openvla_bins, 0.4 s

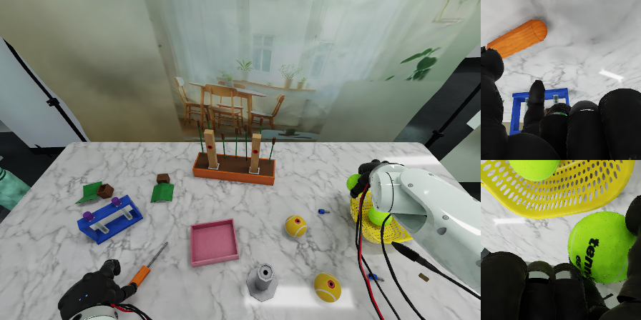R 370 90 608, -18 55 81, -63 57 -52, 56, tips -12 -103 204, -7 -176 194, -10 -130 105, 7 -131 92, 23 -123 99. L -281 296 477, 16 40 90, -88 -35 32, 45, tips -34 116 208, -38 177 193, -21 130 100, -12 126 85, 11 123 92. Camera 611, 0 -68 -74

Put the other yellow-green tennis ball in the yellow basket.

155 150 108 143 126 153 34 128 128 128 128 128 128 128 128 128 128 128 128 128 128 128 128 128 128 128 128 128 129 128 128 128 128 128 128 128 128 128 128 128 128 128 128 128
